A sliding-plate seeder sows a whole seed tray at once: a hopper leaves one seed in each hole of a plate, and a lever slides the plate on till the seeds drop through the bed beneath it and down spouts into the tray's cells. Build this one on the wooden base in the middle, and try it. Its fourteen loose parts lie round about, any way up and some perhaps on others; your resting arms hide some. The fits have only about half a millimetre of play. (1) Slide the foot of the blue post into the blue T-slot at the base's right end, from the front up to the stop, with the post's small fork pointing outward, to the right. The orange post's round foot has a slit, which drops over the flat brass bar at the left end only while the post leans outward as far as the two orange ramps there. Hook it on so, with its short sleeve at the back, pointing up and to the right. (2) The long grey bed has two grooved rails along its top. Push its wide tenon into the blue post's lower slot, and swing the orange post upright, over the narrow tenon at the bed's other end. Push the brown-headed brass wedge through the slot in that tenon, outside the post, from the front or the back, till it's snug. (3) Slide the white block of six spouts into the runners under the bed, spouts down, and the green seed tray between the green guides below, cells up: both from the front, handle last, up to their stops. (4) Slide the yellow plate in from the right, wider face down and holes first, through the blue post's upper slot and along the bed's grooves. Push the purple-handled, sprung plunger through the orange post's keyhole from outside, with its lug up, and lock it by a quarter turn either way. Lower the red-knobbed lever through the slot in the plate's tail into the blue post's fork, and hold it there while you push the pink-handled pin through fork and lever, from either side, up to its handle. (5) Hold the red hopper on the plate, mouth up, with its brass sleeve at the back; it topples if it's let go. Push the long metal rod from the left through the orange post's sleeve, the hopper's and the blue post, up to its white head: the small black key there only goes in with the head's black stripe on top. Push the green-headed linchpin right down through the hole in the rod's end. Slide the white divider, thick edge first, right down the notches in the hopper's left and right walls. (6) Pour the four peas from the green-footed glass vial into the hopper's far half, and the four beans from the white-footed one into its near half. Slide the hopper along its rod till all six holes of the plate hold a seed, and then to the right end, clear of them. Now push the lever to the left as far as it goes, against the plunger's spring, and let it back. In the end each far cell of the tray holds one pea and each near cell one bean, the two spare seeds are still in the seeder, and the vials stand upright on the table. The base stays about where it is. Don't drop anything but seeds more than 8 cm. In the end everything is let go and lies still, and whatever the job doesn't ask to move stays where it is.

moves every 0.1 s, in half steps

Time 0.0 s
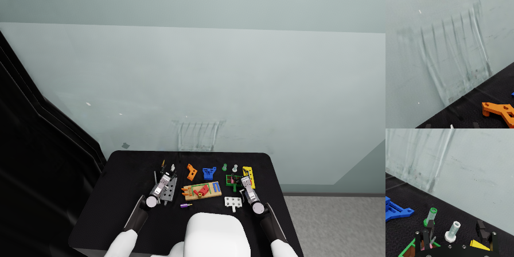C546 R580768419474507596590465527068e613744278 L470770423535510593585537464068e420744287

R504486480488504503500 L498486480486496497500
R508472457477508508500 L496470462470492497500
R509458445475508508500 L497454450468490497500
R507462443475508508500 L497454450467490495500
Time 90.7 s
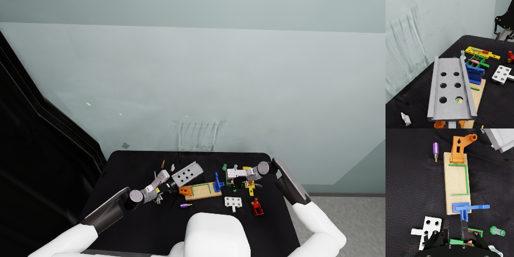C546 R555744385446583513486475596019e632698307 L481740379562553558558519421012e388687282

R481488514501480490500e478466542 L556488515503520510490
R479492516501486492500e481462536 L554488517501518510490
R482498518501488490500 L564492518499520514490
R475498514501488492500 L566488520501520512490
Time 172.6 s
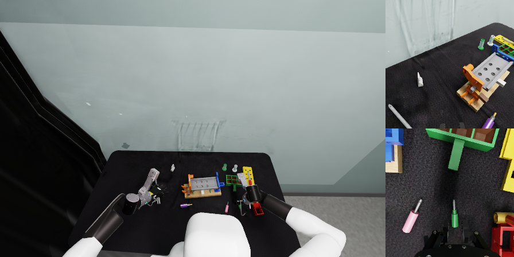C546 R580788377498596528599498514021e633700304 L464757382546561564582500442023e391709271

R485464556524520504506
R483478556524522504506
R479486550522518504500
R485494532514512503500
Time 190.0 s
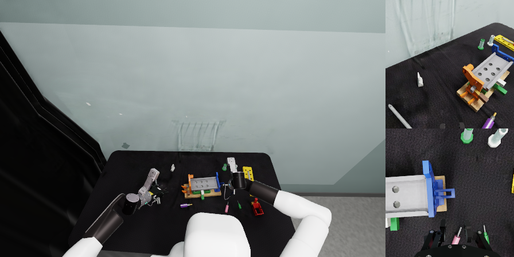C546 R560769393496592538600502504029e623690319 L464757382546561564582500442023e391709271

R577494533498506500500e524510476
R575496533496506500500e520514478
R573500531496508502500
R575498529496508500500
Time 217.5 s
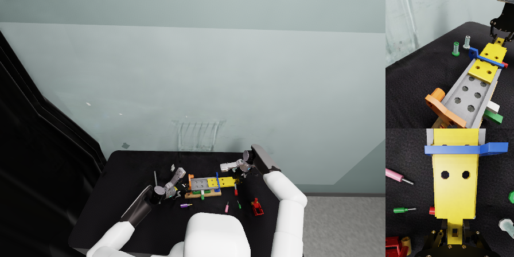C546 R574777407481598497488501599024e600683335 L499775396561557554566501425000e411734295

R482498498
R488498497
R486500499
R484500498
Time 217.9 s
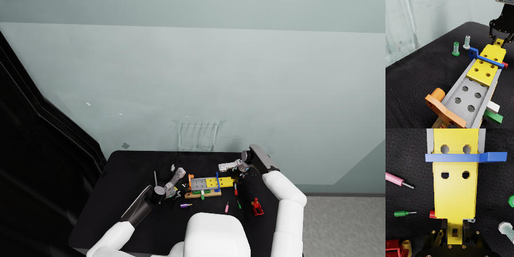C546 R571777406481598497488501599024e600682335 L499775396561557554566501425000e411734295

R486500497
R492500499
hold
hold
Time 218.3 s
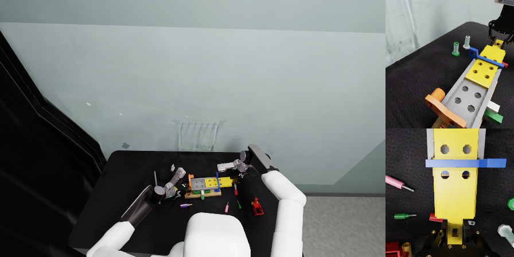C546 R570777406481598497488501599024e599682335 L499775396561557554566501425000e411734295

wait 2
R486498497
R475498494
R480500496
R482500498
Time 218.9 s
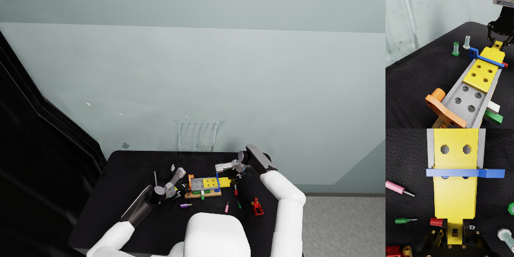C546 R567776406481598497488501599024e598681336 L499775396561557554566501425000e411734295

R482500498
R482500498
R484498498
R488500497
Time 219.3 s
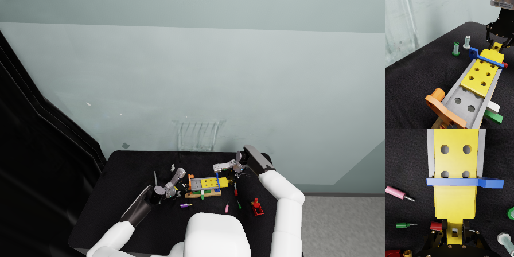C546 R564776405481598497488501599024e597681336 L499775396561557554566501425000e411734295

R488500497
R486500497
R486500497
R492500499
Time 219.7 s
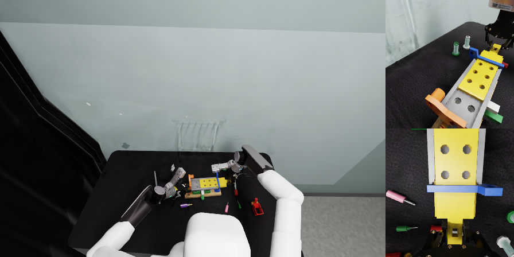C546 R561776405481598497488501599024e597681336 L499775396561557554566501425000e411734295

hold
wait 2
R486500497
R476500496
R480500498
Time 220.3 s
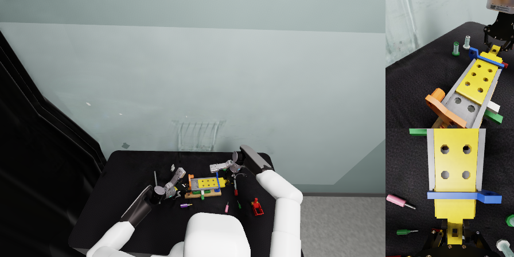C546 R559776405481598497488500599024e596681336 L499775396561557554566501425000e411734295

R482500498
R482500498
R482500498
R486500497
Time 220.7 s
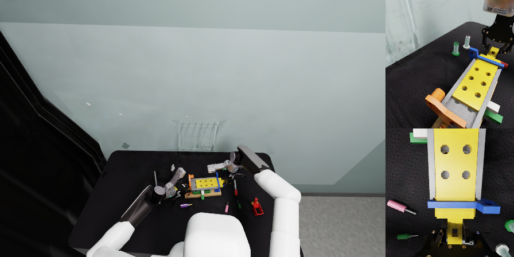C546 R555776404481598497488501599024e594681337 L499775396561557554566501425000e411734295

R490500497
R490500497
R488500497
R488500497
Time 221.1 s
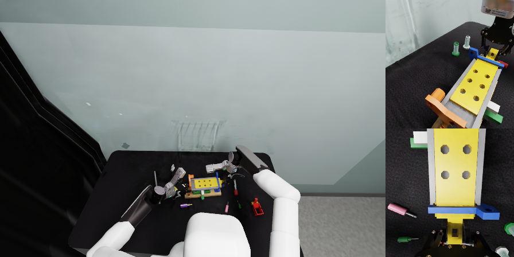C546 R554776404481598497488501599024e594681337 L499775396561557554566501425000e411734295

R492500499
hold
hold
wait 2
R500500500500500500514
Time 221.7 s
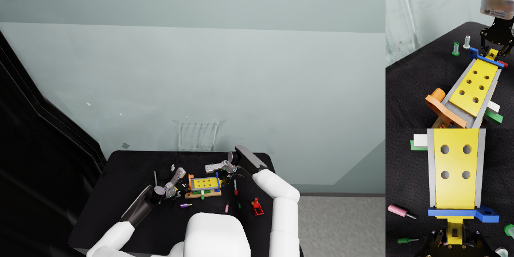C546 R553776404481598497488500599024e593681337 L499775396561557554566501425000e411734295

R500500500500500500510
R500500500500500500508
hold
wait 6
R508476499 L481494486500500500514
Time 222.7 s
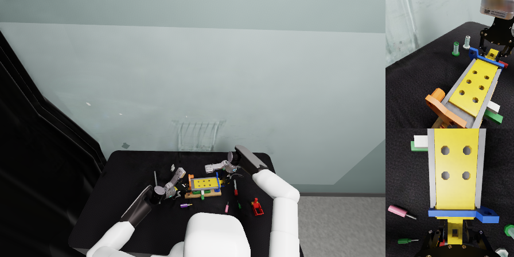C546 R552776404481598497488501599033e594680337 L499775396561557554566501425001e410733295

R512452499 L463486473500500500508
R522444494505510508500 L463496465493510513511
R525452484507518513500 L477506464488520523505
R530466475510524517500 L485506471490524527511
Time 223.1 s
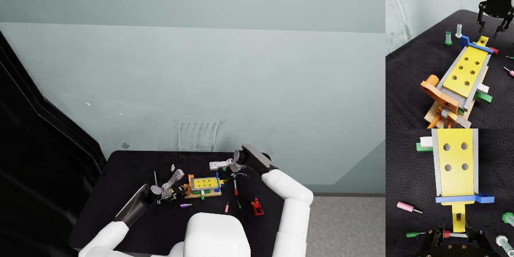C546 R556767402475597502497497600033e604674332 L494775389560566545558502419013e406728295

R524476476512528521500 L487506471490524527508
R523484472510528523500 L489508469488524527512
R525486471510528523500 L491508471490524525508
R523488472510528523500 L491510473490526525512
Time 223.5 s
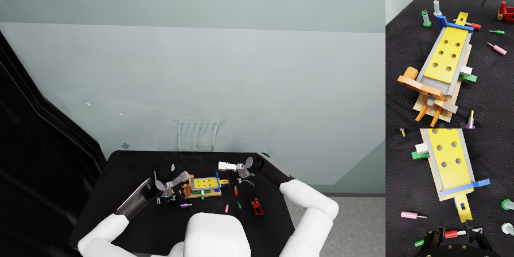C546 R561764397463591517518489598033e621674320 L492777382553580529542505409027e405722302

R523488470510528523500 L489512473488524527508
R523492468510528521500 L492512475488524527505
R523494468510530521500 L498512474488526525500
R523494468510530523500 L498518474490524525500
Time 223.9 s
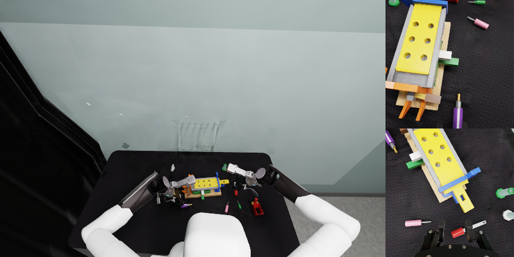C546 R565761392454582533540486591033e634678306 L491781375541590513524503403033e407717310

R525496468508528523500 L498520474490522523500
R525496468508528523500 L502530482493512513500
R523494470510528523500 L506536495
R523494468510528521500 L504528496
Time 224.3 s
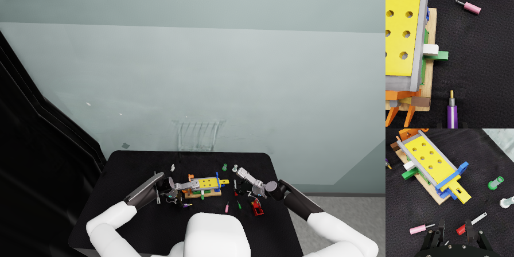C546 R570760387450571549559487579033e641682291 L491786373535594507517501401033e409716315

R523494468510530521500 L501514494
R523496468510530523500
R525498466508528523500
R516504474503516512500
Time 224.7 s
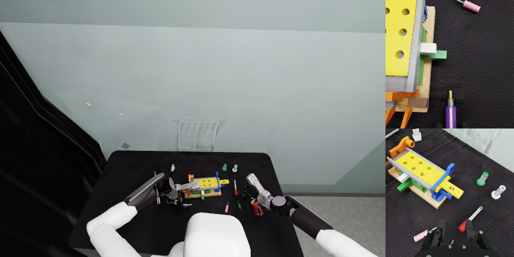C546 R575758382451560564575492566033e644684278 L491787372534594507517501401033e410716314

R512502479503514510500
R512496483505516514500
R516502478503518514500
R511504485503512508500
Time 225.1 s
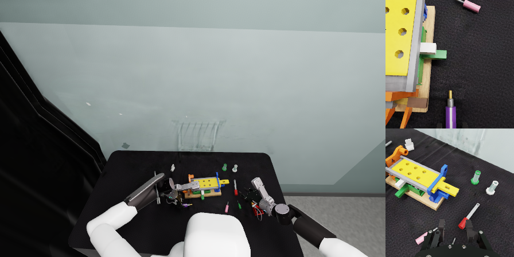C546 R577757380454554570582495558033e645684272 L491787372534594507517501401033e410716314

R507502487503508506500
R509500489503510508500
R511500487503512510500
R509502485503512510500
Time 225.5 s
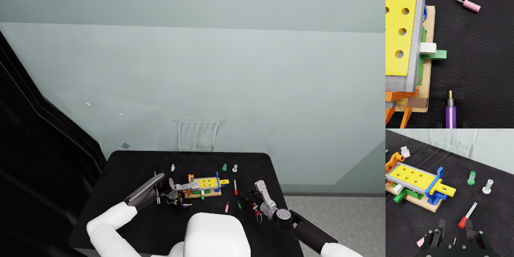C546 R579756378456549576586499551033e645684269 L491787372534594507517501401033e410716314

R507502487503510508500
R503504490 Le498490504
R501502494 Le498490504
L496496502
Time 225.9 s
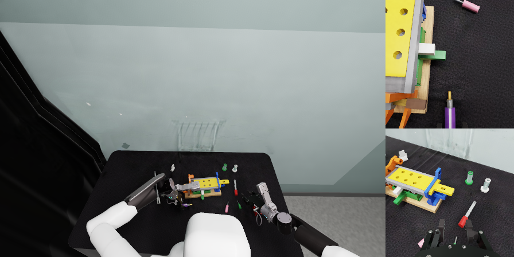C546 R580757376457547577588500548033e645684267 L492787372535594506517501401033e410715315

L496498502
hold
hold
hold
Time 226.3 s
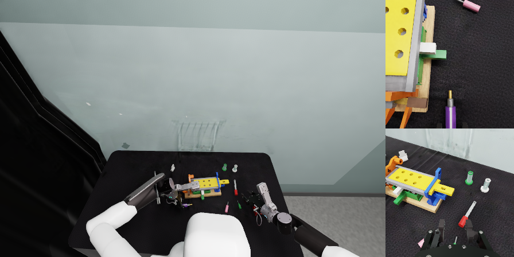C546 R580756376457547577588500548033e645684267 L491787372534594506517501401033e409715315

hold
hold
L506514501
L510526503
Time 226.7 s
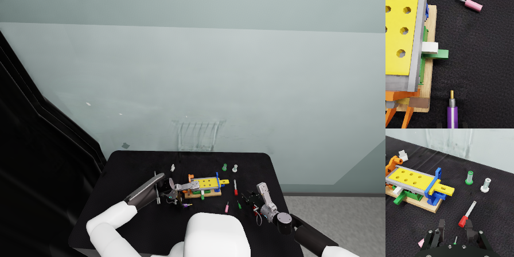C546 R580756376457547577588500548033e645684267 L491788373534594507517501401033e410715315

L514530499
L512526497
L510522497
L510520497
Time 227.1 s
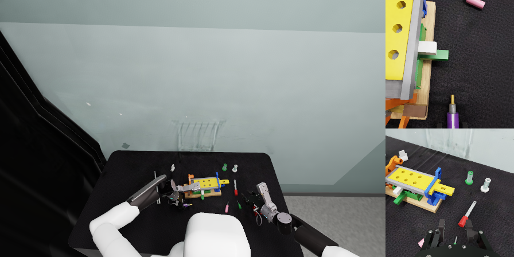C546 R580757376457547577588500548033e645684267 L493793373534594507517501401033e412718316

L508518497
L508516497
L508516497
L508514497
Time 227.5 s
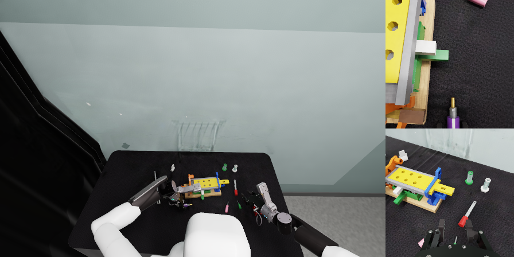C546 R580757376457547577588500548033e645684267 L494796373534594507517501401033e413719316

L506508497500500500467
L504504498500500500467
L504502498498502500479
L504502496498502500481
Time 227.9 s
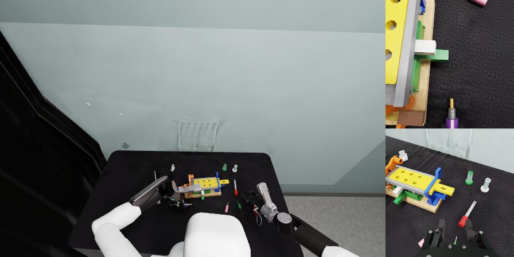C546 R580757376457547577588500548033e645684267 L494796373534594507517501401019e413719316

L504502496500500500481
L504502498500500500481
hold
hold
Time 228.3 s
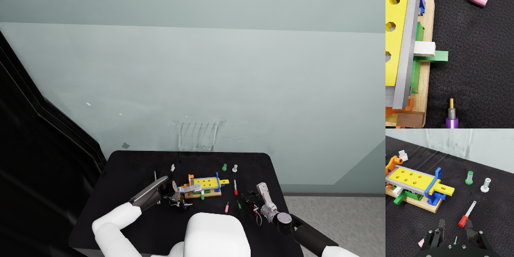C546 R580757376457547577588500548033e645684267 L495796373534594507517501401019e413719316

hold
hold
L500476498
L500452498
L495414513
